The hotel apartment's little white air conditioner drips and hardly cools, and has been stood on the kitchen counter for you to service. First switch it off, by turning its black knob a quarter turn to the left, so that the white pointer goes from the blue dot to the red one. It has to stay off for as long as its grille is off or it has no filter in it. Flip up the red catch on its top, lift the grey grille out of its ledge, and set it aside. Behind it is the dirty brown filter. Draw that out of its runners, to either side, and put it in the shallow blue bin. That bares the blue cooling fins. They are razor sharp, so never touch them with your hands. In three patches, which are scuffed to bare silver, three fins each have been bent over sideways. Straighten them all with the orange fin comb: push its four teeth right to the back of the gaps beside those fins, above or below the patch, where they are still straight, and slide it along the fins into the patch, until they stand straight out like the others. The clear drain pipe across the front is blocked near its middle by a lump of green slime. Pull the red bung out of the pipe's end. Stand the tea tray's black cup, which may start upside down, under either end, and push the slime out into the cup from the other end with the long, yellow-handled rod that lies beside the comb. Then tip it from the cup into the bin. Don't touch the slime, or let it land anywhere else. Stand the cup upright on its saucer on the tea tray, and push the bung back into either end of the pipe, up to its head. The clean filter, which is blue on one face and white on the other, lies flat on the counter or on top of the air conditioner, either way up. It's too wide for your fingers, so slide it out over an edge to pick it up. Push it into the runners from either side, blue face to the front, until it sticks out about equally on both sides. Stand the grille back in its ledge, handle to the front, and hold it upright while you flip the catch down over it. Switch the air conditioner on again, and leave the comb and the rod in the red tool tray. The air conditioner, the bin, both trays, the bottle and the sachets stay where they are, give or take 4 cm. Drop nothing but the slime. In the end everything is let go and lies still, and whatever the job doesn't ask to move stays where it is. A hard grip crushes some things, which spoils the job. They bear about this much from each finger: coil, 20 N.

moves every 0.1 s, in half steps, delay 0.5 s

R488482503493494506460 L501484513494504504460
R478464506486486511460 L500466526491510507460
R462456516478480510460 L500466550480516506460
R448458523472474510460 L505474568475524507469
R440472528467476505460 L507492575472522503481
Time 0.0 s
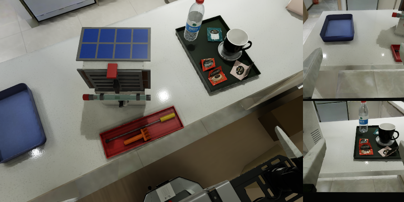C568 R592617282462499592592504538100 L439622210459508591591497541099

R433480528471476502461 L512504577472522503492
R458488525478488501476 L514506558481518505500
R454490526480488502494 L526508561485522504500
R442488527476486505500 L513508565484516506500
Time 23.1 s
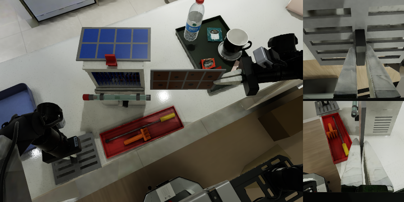C568 R550629317403523499499501600004 L433672267505599485594501535012

R431518483489476491497 L501504498
R435518485491478492497 L501506498
R436522481491478492497 L500484504
R433524478488478493497 L499460508
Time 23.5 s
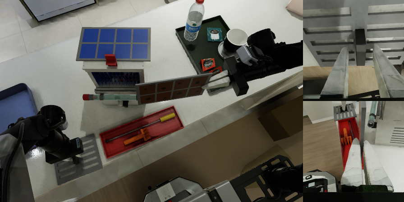C568 R538628311405524480482509598004 L433676266505599484594501534032

R436522476490478493497 L496450514
R443522471490480493497 L501442522511504494500
R446518468492480492497 L505430528520510489500
R467510477495486496497 L508434532529514484500
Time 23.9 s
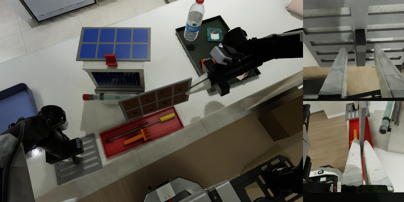C568 R526631308410527465469518593004 L433676266505598483594501534034

R486506492499494497497 L510446533532518481500
R500504500 L511458529532518481500
R501504503 L514462523531518483500
R502504501 L514462517531518483500
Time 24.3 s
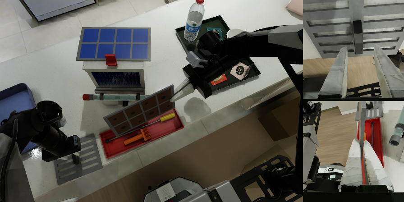C568 R515634303417528451457526587004 L434669268508598484595497531034

R502504501 L515462515531520483500
R502504501 L515464511531520483500
L518464510532518481500
L519464502530518481500
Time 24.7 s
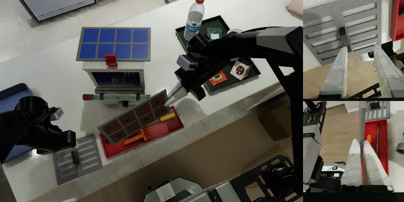C568 R511635300420528447453527584004 L436661274521598501596479517034

L516464498530518482500
L517464492530516482500
L516464489532516481500
L515462485532516481500
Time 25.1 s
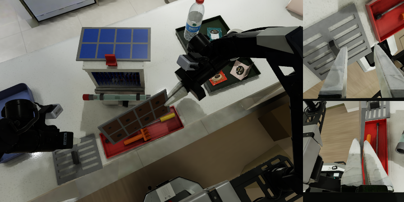C568 R512635300420529447453527584004 L440655277535592517594465497034

L516464483532514481500
L517466486532514481500
L519468486533516484500
L521474492533516484500
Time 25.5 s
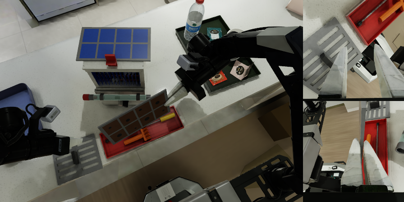C568 R512635300420529447453527584004 L444650277551581530586455477034

L524476495531516483500
L532484501531516483500
L539490506531518483500
L542496508529520484500
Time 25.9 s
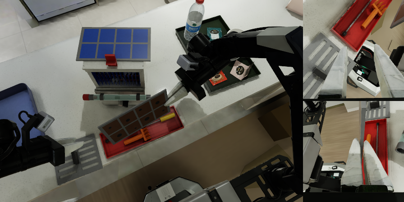C568 R512635300420529447454527584004 L447644275565565539576451457034

L541502507523518486500
L531504505516514489500
L525498502517512492500
L521494502517510490500
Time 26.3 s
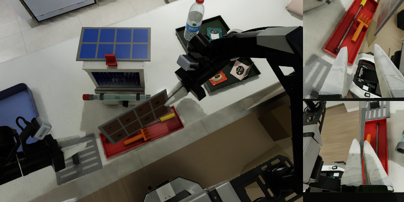C568 R512635300420529447454527584004 L452640275576547545564455438034

L522494501517510492500
L518498499512508492500
L514492497512506492500
L511490496514506493500
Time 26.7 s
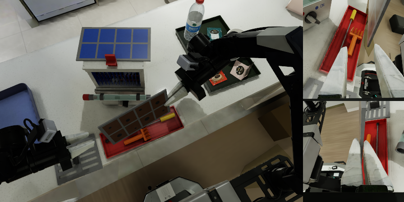C568 R512635300420529447454527584004 L458639276584533543553461425034

L509488495515506496500
L506494496508504497500
L505498498
hold
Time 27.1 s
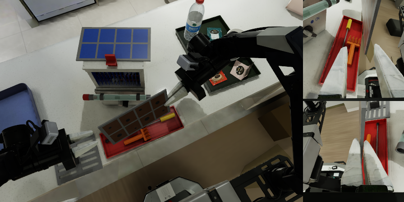C568 R512635300420529447454527584004 L461637276588524541547467418034

hold
hold
hold
hold
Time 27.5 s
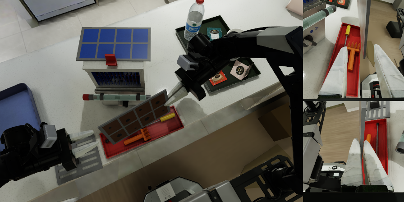C568 R512635300420529447454527584004 L462636276589518541545473415034

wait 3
L506498501497498501500
L513496499497496503500
L523490497502496505500
L528480495506494507500
L530486500506496507500
L532496507505500504500
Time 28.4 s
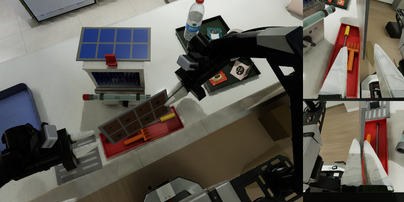C568 R512635300420529447454527584004 L462636276590518540544472415034

L529500513
L529502513
L518502508504500502466
L507502503502500501466
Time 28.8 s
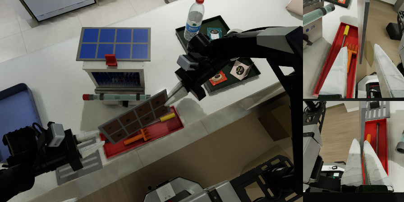C568 R512635300420529447454527584004 L467636276588520543547469417034

L499502502500498500480
hold
hold
hold
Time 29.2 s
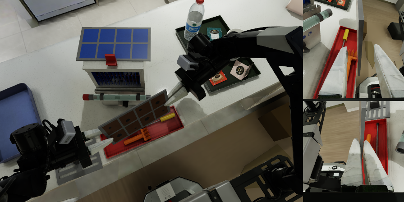C568 R512635300420529447454527584004 L472636278588521543547472417027

R499500502500500500527
R499500502500500500527
R500500500500500500520
hold
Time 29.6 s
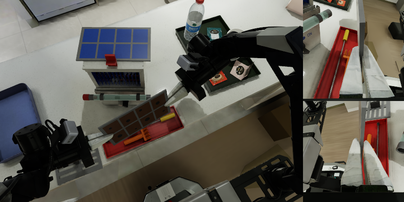C568 R512635300420529447453528584004 L473636278588521543548472417004

hold
hold
hold
R511496509
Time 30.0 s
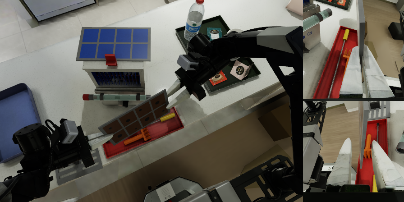C568 R512635300420528447453527584028 L473636278588521543548471417004

R524492519499502502500
R537488529
R543486532
R547488542498508495500 L485502500496494498497
R551492553501512494500 L471504502488488497497
R544494545502512496500 L470504504488486497497
